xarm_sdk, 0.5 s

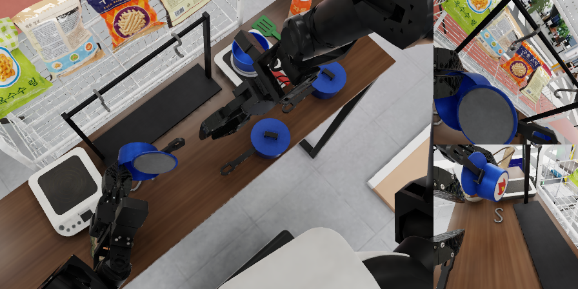R 415 -143 173, 18 73 -66, -18 -63 -75, 42. L 493 47 175, 75 -51 -42, -67 -59 -46, 3. Camera 174 47 1040, 24 -21 -95, -66 -75 0
right.set_servo_cartesian([415.3, -143.3, 172.9, -131.1, 1.0, -14.7])
right.set_gripper_position(387)
left.set_servo_cartesian([492.6, 47.0, 174.7, -132.7, -51.3, -88.9])
left.set_gripper_position(26)

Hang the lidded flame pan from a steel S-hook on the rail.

right.set_servo_cartesian([402.7, -194.0, 160.2, -144.2, -14.0, -21.3])
right.set_gripper_position(376)
left.set_servo_cartesian([504.7, 41.2, 143.4, -147.0, -65.5, -62.1])
left.set_gripper_position(0)
